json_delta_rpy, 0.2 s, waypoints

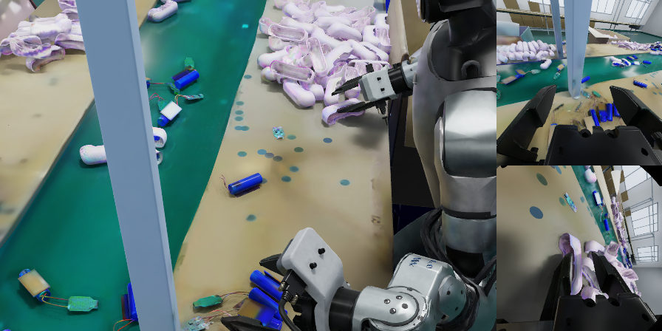R 160 -335 37, 88 2 -48, 42 -53 74, 29. L 218 289 168, 90 -33 -27, -32 -94 9, 82. Camera 127 783 721, 15 -78 -60, -98 -19 0

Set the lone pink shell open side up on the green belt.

{"right": {"position": {"x": 3.7, "y": 1.2, "z": -6.0}, "rotation": {"roll": -0.5, "pitch": 0.7, "yaw": 0.4}}, "left": {"position": {"x": 0.0, "y": 0.1, "z": 0.0}}}
